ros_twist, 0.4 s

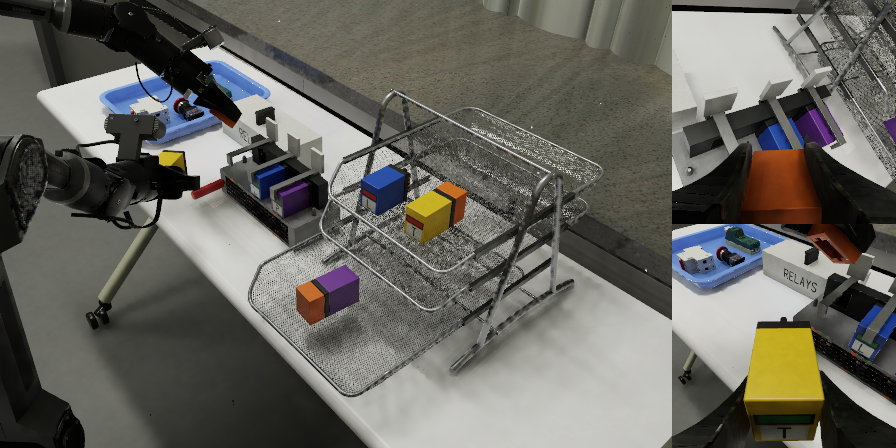R 323 44 145, 67 59 -46, 68 -73 6, 36. L 477 97 181, 52 -58 -62, -42 -81 41, 36. Camera 4 -789 704, 49 63 -61, 79 -61 1

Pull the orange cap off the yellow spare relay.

right_twist: {linear: {x: 0.026, y: 0.051, z: -0.052}, angular: {x: 0.05, y: -0.11, z: -0.67}}
right_gripper: {position: 0.020}
left_twist: {linear: {x: 0.012, y: -0.008, z: -0.023}, angular: {x: -0.01, y: 0.02, z: 0.00}}
left_gripper: {position: 0.020}
